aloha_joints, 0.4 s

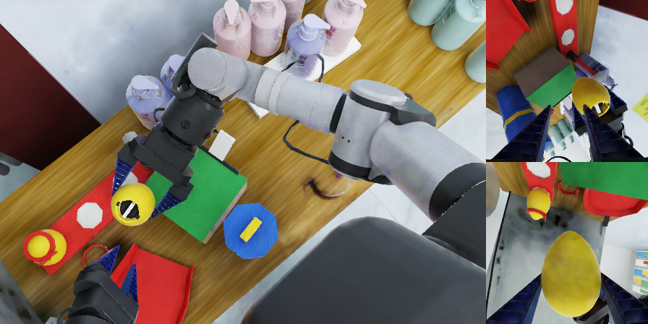R joints -50 -20 31 -49 -105 71 -21, 389 66 233, -10 88 -47, -95 -23 -23, 76. L joints 7 22 5 -133 51 80 0, 321 143 253, 47 -49 -74, 82 -8 57, 46. Camera 173 -1 1135, 15 -14 -98, -68 -73 0
[0.121, 0.377, 0.086, -2.327, 0.892, 1.397, 0.004, 0.44, -0.874, -0.348, 0.536, -0.854, -1.840, 1.246, -0.358, 0.73]

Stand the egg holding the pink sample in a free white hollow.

[0.245, 0.362, 0.013, -2.393, 0.804, 1.198, 0.181, 0.60, -0.871, -0.362, 0.544, -0.846, -1.883, 1.239, 0.218, 0.59]
